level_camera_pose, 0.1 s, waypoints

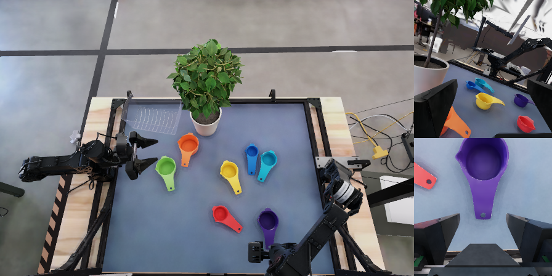R 218 955 22, 1 96 29, 100 0 -4, 68. L -192 817 328, 98 -7 17, 14 -34 -93, 80. Camera 1025, -1 91 42, 100 1 0
R555739255501596529600500496068 L452704332598493517514466407080

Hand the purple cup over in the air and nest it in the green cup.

R554743256501596528600501496067
